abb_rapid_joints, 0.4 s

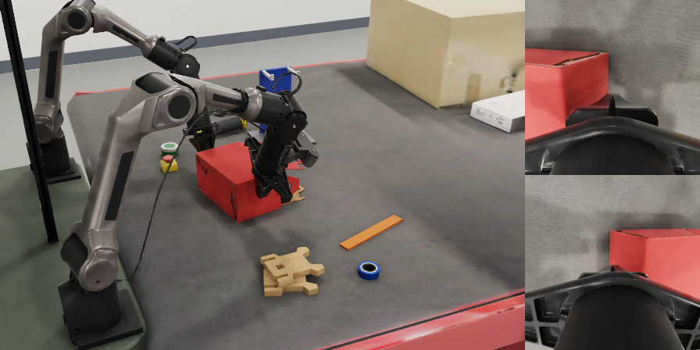R joints 12 118 -86 26 66 -9, 374 -135 76, -11 39 -91, -17 90 40, 0. L joints -20 109 -67 -28 46 -12, 336 98 54, 9 -37 -92, -16 91 -38, 0. Camera -63 -1136 692, 35 81 -47, 92 -40 0
T_ROB_R: MoveAbsJ [11.9,117.6,-86.3,25.7,66.3,-9.5], vmax, fine, tool0;
T_ROB_R: g_MoveTo 0.0;
T_ROB_L: MoveAbsJ [-20.0,109.5,-67.5,-28.0,46.1,-12.4], vmax, fine, tool0;
T_ROB_L: g_MoveTo 0.0;

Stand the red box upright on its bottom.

T_ROB_R: MoveAbsJ [12.7,118.2,-86.0,28.5,62.4,-9.7], vmax, fine, tool0;
T_ROB_L: MoveAbsJ [-20.3,107.9,-68.9,-29.3,45.3,-12.6], vmax, fine, tool0;
